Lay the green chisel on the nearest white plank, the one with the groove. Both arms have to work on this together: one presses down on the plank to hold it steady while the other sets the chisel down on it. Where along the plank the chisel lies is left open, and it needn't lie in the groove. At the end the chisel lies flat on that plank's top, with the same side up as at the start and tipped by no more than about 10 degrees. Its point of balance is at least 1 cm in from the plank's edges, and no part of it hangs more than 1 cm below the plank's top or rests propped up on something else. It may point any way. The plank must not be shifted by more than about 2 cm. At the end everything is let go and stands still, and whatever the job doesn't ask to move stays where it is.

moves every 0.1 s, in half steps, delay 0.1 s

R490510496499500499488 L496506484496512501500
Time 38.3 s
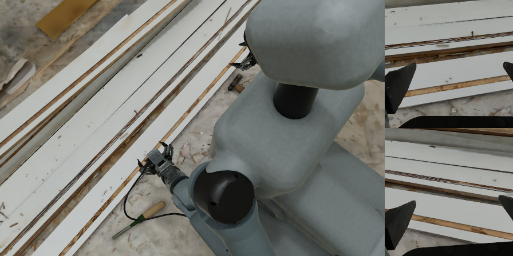C572 R545774423426557536542498591102e664686349 L459776320448559562575498566101e554700208

R478520491497500494488 L492512466490524501500
R462534484496500493478 L481522435482538504492
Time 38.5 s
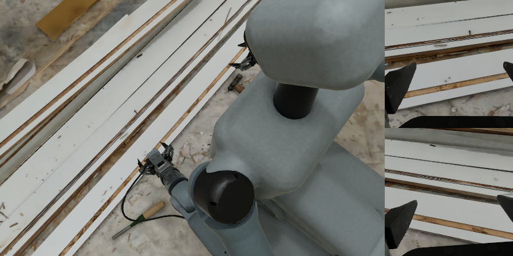C572 R544776422427559535543498590096e663687349 L459777319452560564579499561101e551699205

R448540481496498493484 L479528420479546504492
R445544478494498491477 L472532410477548505490
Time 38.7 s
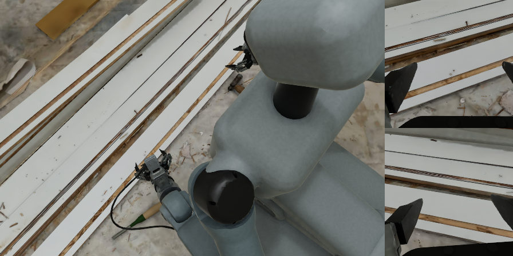C572 R540780420429561534542498591083e661691351 L458779313461563567588503548097e542694198

R447546479494500491484 L473532412479548504495
R445546478494500491478 L475534410477548502494
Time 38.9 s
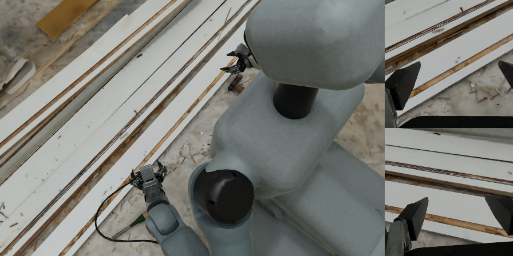C572 R534784418431565533542499591070e658696353 L456782305472567568595507531092e531688192

R445548478494498491485 L473534409476548504500
R445548481494498491478 L473534409477548505493
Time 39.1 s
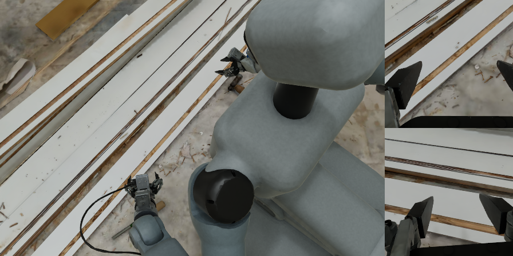C572 R529789416433568531542499591057e654702354 L454785297484572567599510513089e520683188

R448550481496500490484 L475534410479546504495
R449552479496500490478 L475538410479546504493
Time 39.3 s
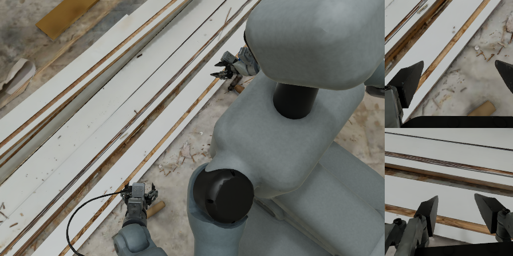C572 R524794414436570530541499591045e649707356 L453788288495577564599512494085e510678186

R449552479494500491485 L473540412477548505495
R452554482494500491478 L476544415476548504493
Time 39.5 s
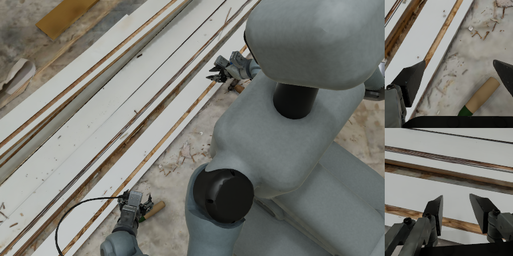C572 R519800411438573528541499591032e644712356 L451791280504581558596512476081e501674186

R455556482494498491484e449538522 L479544418477546502495
R459560484494498491477e449534525 L482552423479546504494
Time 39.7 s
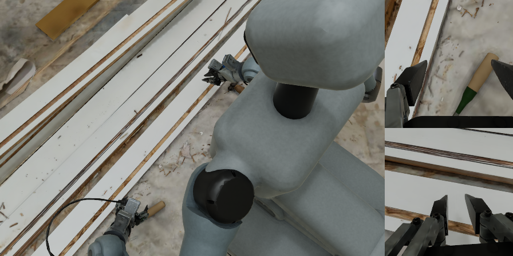C572 R514805409440576527541500591020e638717357 L449796272513586550590511458077e492671188

R462564487496500490484 L486560428479548504500
R471560487495500489494 L492558446479548501500
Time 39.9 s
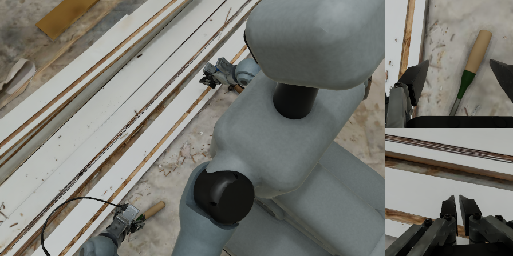C572 R510811408443578525540500591004e633720359 L448801264520589541581508442074e484671190

R479552490495498489500 L494552462480548502500
R487536498496500493500e474510525 L492536480484538504500
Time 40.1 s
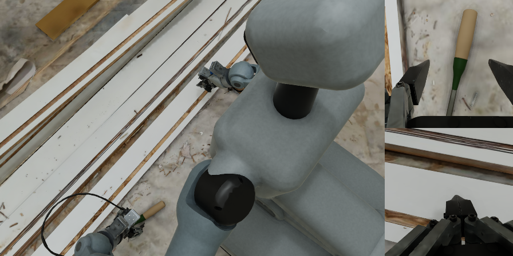C572 R507815406445580524540501592000e629723359 L449806259525592532572504431073e480673193

R492526497497500494500e483504525 L494526491489526503500
R497514500 L503514500497512500500
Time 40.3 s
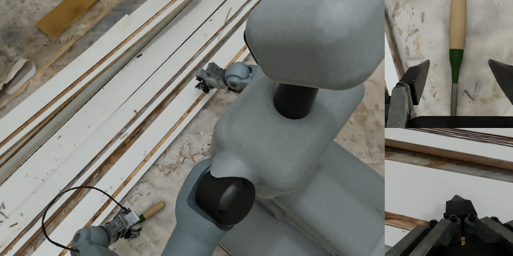C572 R506820406448582522540501592000e626724362 L447811256527594520559500419073e477677196

R500504500 L501504504
hold
